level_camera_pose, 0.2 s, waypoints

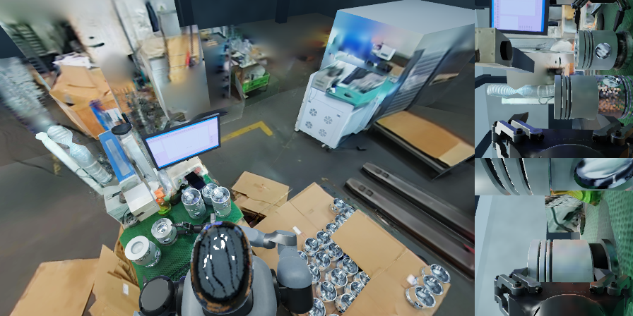R -388 1091 425, -100 -1 2, -1 100 0, 98. L -418 995 165, -56 0 83, 0 100 0, 103. Camera 1177, -1 75 66, 100 2 0
R403773356400499502499600500098 L396749291444500583500600500103

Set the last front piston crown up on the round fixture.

R403774354400499501499600500103
